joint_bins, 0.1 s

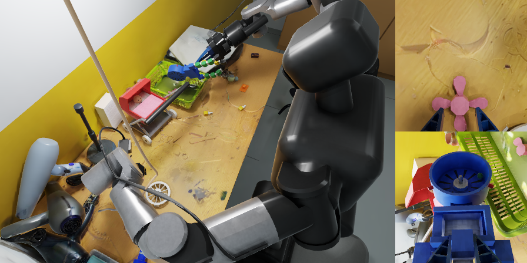R joints 55 -128 -33 -92 -24 -34 68, 492 -280 222, 58 63 -51, -32 -41 -86, 18. L joints -66 61 -58 -72 -84 -61 -56, 509 232 62, 25 -34 -91, -80 -59 0, 28. Camera 118 469 866, 27 -53 -81, -89 -45 0

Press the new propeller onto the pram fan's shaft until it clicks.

140 128 121 130 115 123 120 0 128 128 128 128 128 128 128 70
